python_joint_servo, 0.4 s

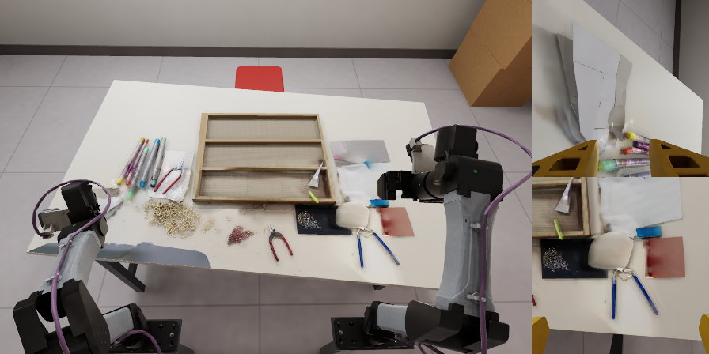R joints -13 78 97 -84 -7 -10, 274 -355 303, 45 2 -89, -2 -100 -3, 93. L joints 21 72 40 -7 -21 -82, 309 493 146, 54 59 -60, 67 12 73, 28. Camera -109 -2 932, 55 -3 -83, -1 -100 2
right.servo_j([-0.236, 1.355, 1.690, -1.459, -0.121, -0.177])
right.gripper.move(0.093)
left.servo_j([0.373, 1.264, 0.693, -0.122, -0.364, -1.431])
left.gripper.move(0.028)

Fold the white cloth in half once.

left.servo_j([0.378, 1.264, 0.712, -0.142, -0.357, -1.446])
